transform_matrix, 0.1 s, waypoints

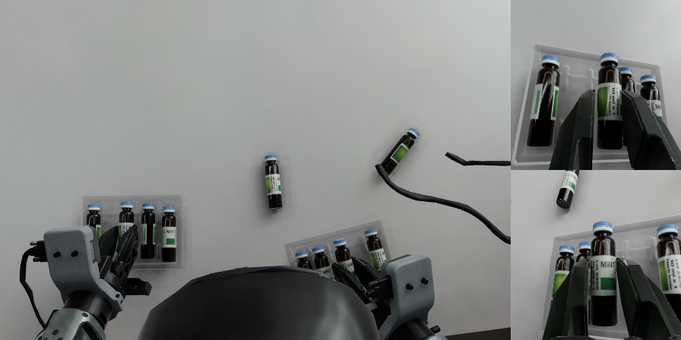R 112 -99 36, 71 41 -58, 19 -89 -41, 18. L 176 166 38, 74 -23 -63, -7 -96 27, 18. Camera 118 11 723, 18 -1 -98, -8 -100 0
right matrix: 0.683 0.186 0.706 0.112 -0.182 -0.893 0.411 -0.099 0.707 -0.410 -0.576 0.036; gripper: 0.018
left matrix: 0.667 -0.067 0.742 0.176 0.159 -0.960 -0.230 0.166 0.728 0.271 -0.630 0.038; gripper: 0.018

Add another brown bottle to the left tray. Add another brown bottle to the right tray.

right matrix: 0.684 0.188 0.704 0.112 -0.176 -0.895 0.410 -0.099 0.708 -0.404 -0.580 0.028; gripper: 0.004
left matrix: 0.667 -0.068 0.742 0.176 0.160 -0.959 -0.232 0.165 0.728 0.274 -0.629 0.030; gripper: 0.003
